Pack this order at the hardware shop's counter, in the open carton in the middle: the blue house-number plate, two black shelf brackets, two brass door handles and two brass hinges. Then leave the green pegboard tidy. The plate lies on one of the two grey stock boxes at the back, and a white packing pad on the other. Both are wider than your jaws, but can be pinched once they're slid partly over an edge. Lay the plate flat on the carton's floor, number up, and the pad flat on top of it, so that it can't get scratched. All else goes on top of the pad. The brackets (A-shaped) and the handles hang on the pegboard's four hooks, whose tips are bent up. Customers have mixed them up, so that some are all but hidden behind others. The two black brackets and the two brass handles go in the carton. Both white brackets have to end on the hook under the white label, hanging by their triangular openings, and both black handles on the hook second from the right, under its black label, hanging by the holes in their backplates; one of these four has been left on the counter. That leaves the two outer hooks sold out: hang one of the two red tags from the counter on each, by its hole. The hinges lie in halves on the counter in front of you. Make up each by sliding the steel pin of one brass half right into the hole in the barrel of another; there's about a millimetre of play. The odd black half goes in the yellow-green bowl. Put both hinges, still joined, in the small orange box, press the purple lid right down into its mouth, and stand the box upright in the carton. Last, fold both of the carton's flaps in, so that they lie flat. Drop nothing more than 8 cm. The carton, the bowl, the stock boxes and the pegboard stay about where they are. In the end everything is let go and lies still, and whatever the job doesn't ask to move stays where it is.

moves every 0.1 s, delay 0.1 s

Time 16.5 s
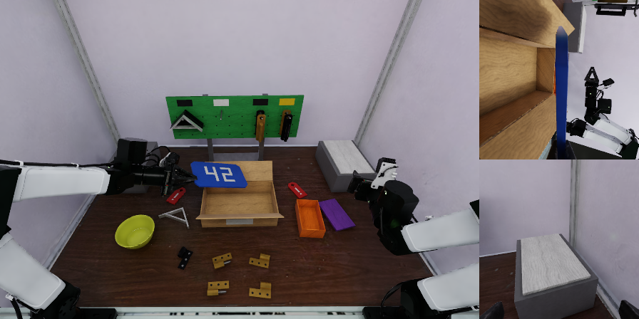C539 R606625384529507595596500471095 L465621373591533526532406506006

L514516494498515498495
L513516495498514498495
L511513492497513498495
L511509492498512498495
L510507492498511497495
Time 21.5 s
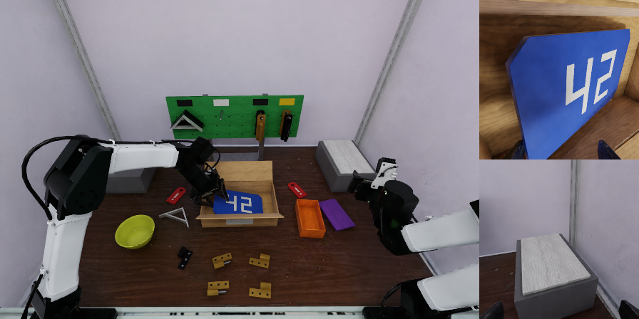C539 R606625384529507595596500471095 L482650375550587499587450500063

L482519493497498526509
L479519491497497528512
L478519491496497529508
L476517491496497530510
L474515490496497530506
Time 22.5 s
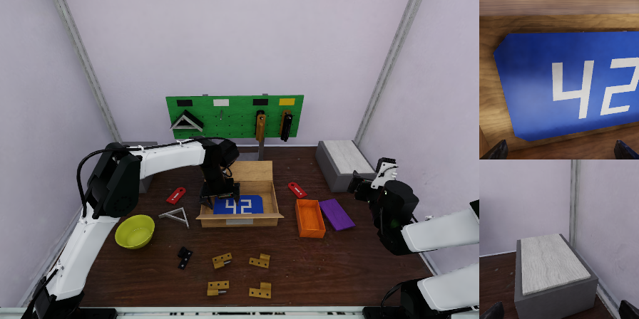C539 R606625384529507595596500471095 L485654376522598499598478499088

L488508499500499512500
L486509497499499512500
L484508496499499512500
L482508496499499512500
L481508495499498512500
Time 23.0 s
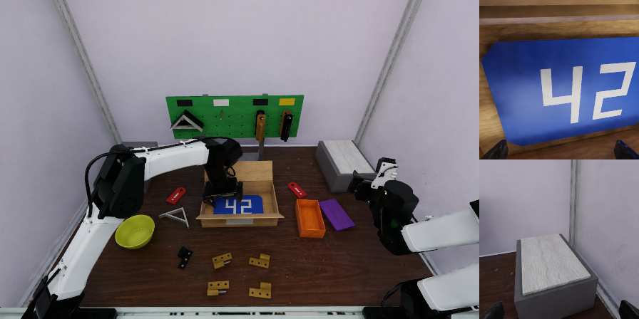C539 R606625384529507595596500471095 L488654377521598500598479498089

L481507495499498512500
L481508495499499512500
L482507496498499511500
L486505497499499508500
L490502498499499505500
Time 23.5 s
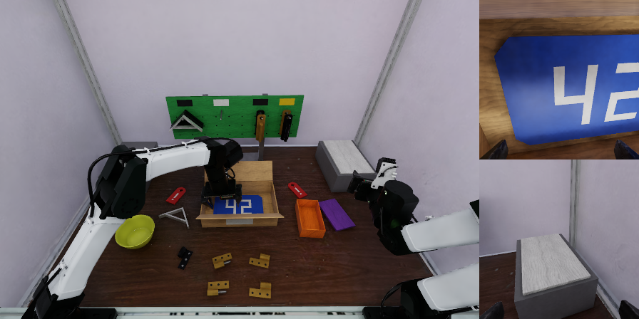C539 R606625384529507595596500471095 L485655376515599499599485499089

L494500499
L497499499
hold
hold
hold
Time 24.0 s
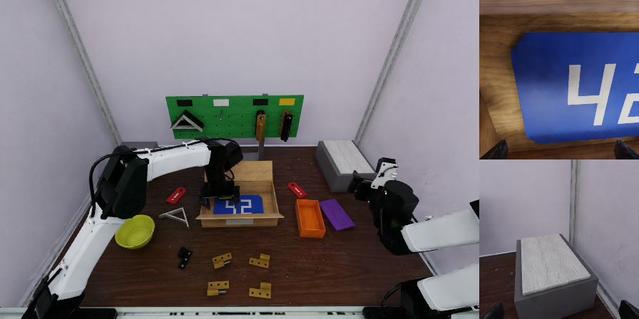C539 R606625384529507595596500471095 L483656375511599499599489500089

L498477501502500498500
L496456501503500496500
L490438495508501494500
L487422490514503491500
L479429481516504491490
L477447477517505493490
L478469477516506496493
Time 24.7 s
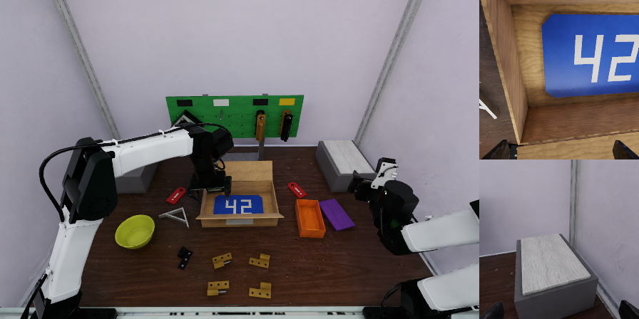C539 R606625384529507595596500471095 L476637369514599506599486499083

L481482478515507498490
L483484478516508498491
L483480479517507498494
L481481479520507497489
L481485478521508497489
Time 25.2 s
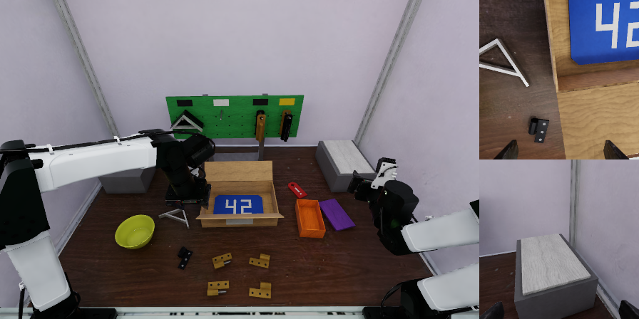C539 R606625384529507595596500471095 L464631355514598517599487491069

L482491479521508498492
L486502483522508499487
L489512486524508499488
L493515492521507499493
L499520497521507498488
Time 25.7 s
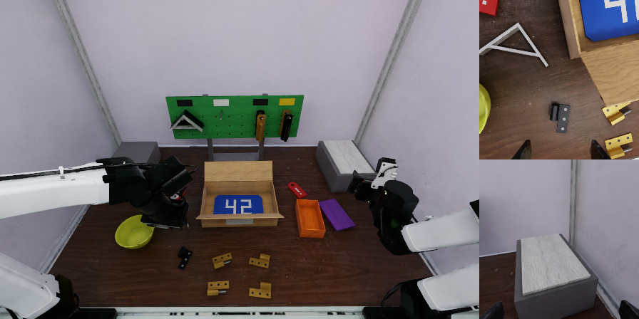C539 R606625384529507595596500471095 L454633341514593534597493479049

L505521504522506496488
L506526503522506496492
L509515505518505495500
L512508510516503494493
L514504513515502493493
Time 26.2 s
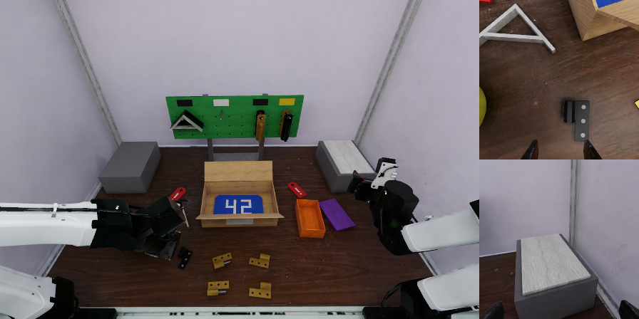C539 R606625384529507595596500471095 L451645336515587547595500470037

L511508510513502494496
L509509507510502496500
L510506508509502496500
L510504508508502496500
L508506506508502497500
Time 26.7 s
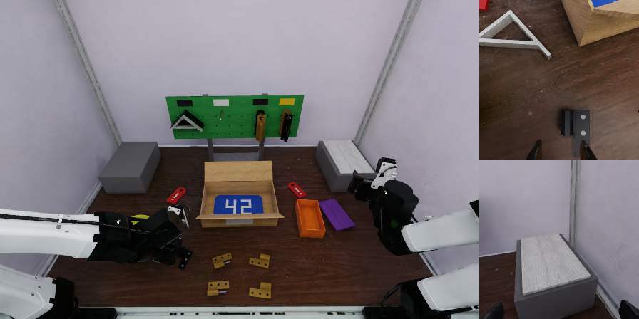C539 R606625384529507595596500471095 L452650337518583553595499469032

L507506505507502498500
L507506505507502498500
L506505506506501498500
L506502506506501498500
L506499506505501498500
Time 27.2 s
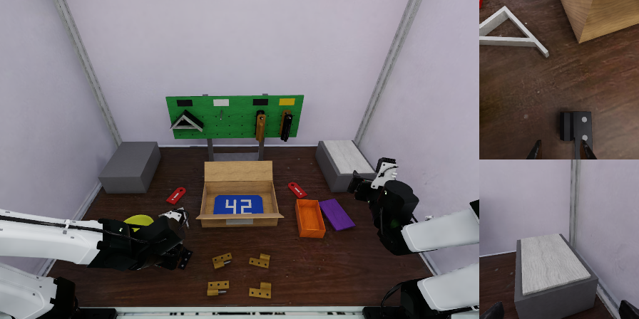C539 R606625384529507595596500471095 L452653337519581556595500468032

L506498505505501498500
L505498505504501498500
L505498505504501498500
L505498505504501499500
L504498504504501499500
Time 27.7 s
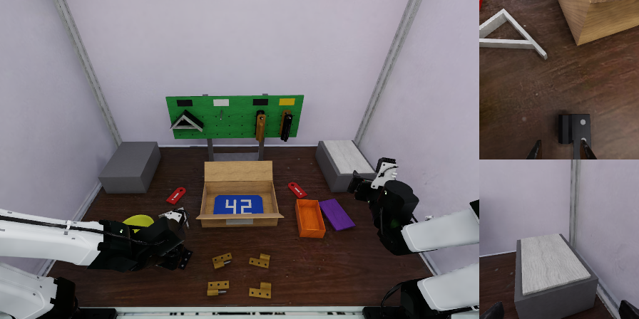C539 R606625384529507595596500471095 L452653337520580557594500467032

L503499503
L501499501
hold
hold
hold
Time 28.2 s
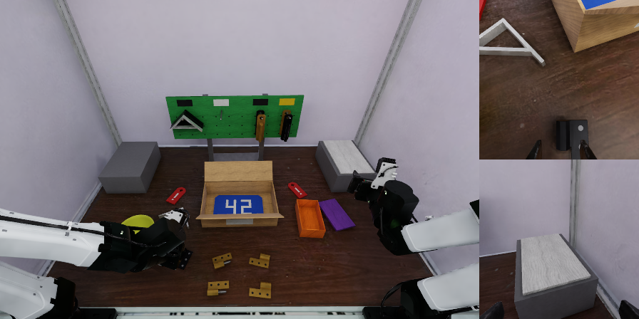C539 R606625384529507595596500471095 L453653338521578559594500466032

hold
L501507500
L502513500
L503516501
L503512501
L505507502
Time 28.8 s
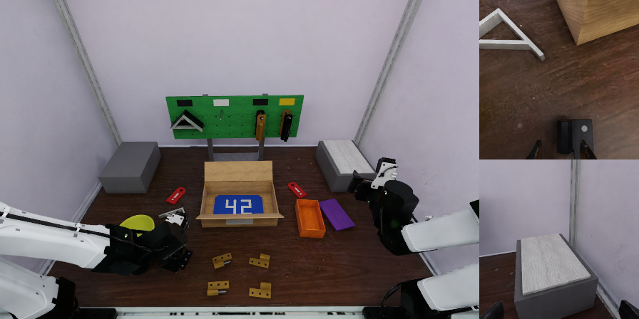C539 R606625384529507595596500471095 L453657338520579559594502466032

L505505502
L503508501
L502509500
L502509500
L503506501
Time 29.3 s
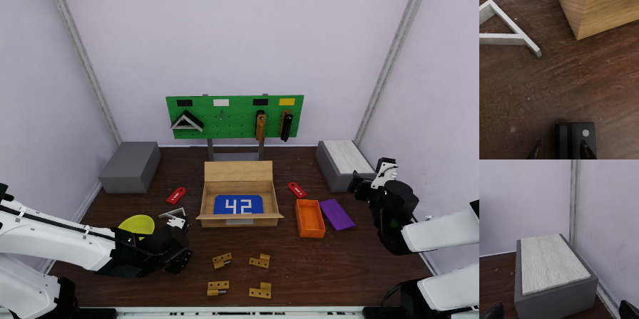C539 R606625384529507595596500471095 L453660338520578559594501466032

L502503501
L502501501
L502500501
hold
hold
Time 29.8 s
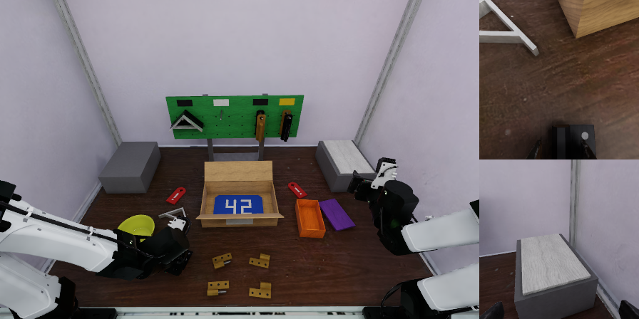C539 R606625384529507595596500471095 L454661338521578559594500466032

hold
hold
hold
L500500500499500500468
L500499500499500500468
L500499500499500500484
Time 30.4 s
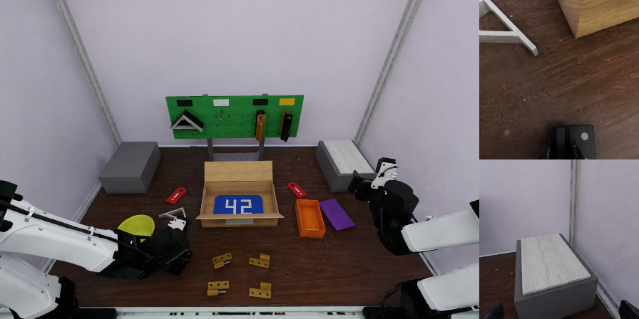C539 R606625384529507595596500471095 L454661338521578559594500466015

L501500500499500500486
L501500500499500500486
L501499500499500499486
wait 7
L501475499
L500451500
L487450507501497500490
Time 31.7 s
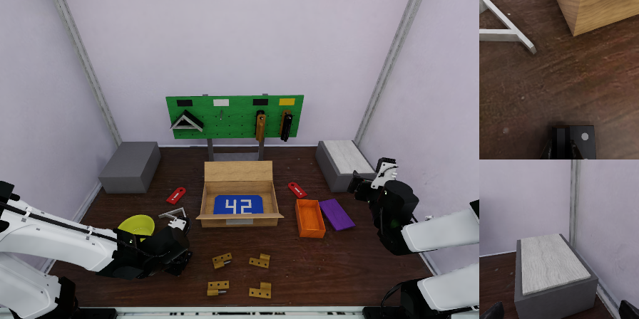C539 R606625384529507595596500471095 L454659337522579558594499465015

L471463513502494501490
L451489515499492506490
L455504509498495509490
L458505508498496508490
L460502508499496506490
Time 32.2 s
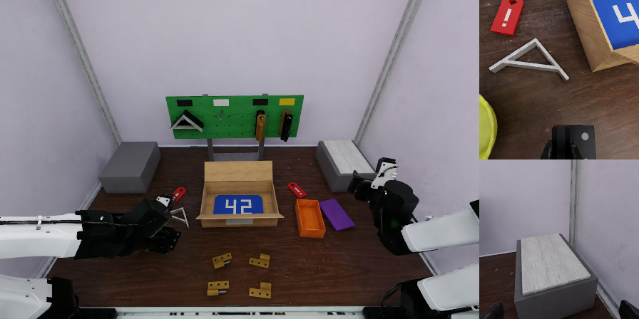C539 R606625384529507595596500471095 L446644343520577561596495474015

L455499513500494505490
L463499510500496504490
L465499509500497504490
L464501509499498505490
L458500513499496504490
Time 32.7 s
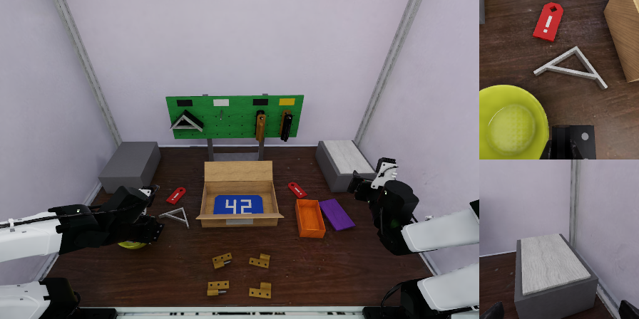C539 R606625384529507595596500471095 L432641348514577562599496483015

L467501509499498504490
L469505509499499504490
L468509510498499504490
L472510509499499503490
L482518506
